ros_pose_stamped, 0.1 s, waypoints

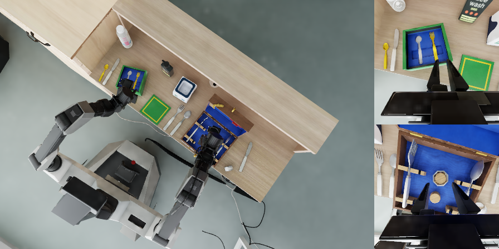R 503 -297 96, 49 7 -87, 12 -99 -1, 50. L 513 174 98, 68 9 -72, 12 -99 -1, 17. Camera 355 -239 1499, 10 6 -99, 51 -86 0
right_pose: {position: {x: 0.5026, y: -0.2968, z: 0.0960}, orientation: {x: -0.965, y: -0.059, z: -0.254, w: 0.021}}
right_gripper: {position: 0.0496}
left_pose: {position: {x: 0.5130, y: 0.1740, z: 0.0976}, orientation: {x: -0.927, y: -0.056, z: -0.370, w: 0.029}}
left_gripper: {position: 0.0173}

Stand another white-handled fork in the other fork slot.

right_pose: {position: {x: 0.5050, y: -0.2974, z: 0.1026}, orientation: {x: -0.962, y: -0.056, z: -0.265, w: 0.019}}
right_gripper: {position: 0.0497}
left_pose: {position: {x: 0.4831, y: 0.1144, z: 0.0978}, orientation: {x: -0.927, y: -0.040, z: -0.373, w: 0.022}}
left_gripper: {position: 0.0367}
